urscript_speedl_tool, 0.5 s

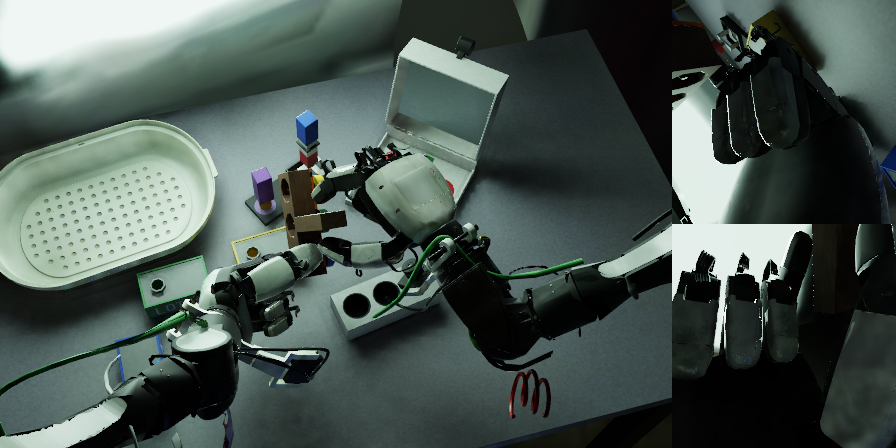R -11 822 475, -98 20 -5, 14 49 -86, 37, tips 41 104 69, 45 41 75, 24 75 5, 38 73 -10, 51 70 -25. L -39 887 460, 50 -16 85, -39 83 39, 37, tips 34 -100 76, 37 -37 79, 22 -73 12, 37 -72 -1, 51 -71 -14. Camera 1008, 0 87 50, 100 0 0

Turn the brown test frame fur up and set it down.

speedl(in_tool([0.000, -0.001, 0.000, 0.00, 0.00, 0.00]), a=5) # right
rq_move(255) # right
set_thumb([0.001, -0.020, -0.005]) # right
set_index([0.000, 0.022, -0.007]) # right
set_middle([0.000, 0.000, 0.000]) # right
set_ring([0.000, 0.000, 0.000]) # right
set_little([0.000, 0.000, 0.000]) # right
speedl(in_tool([0.000, 0.000, 0.000, 0.00, 0.00, 0.00]), a=5) # left
rq_move(203) # left
set_thumb([0.000, 0.000, 0.000]) # left
set_index([0.000, 0.000, 0.000]) # left
set_middle([0.000, 0.000, 0.000]) # left
set_ring([0.000, 0.000, 0.000]) # left
set_little([0.000, 0.000, 0.000]) # left
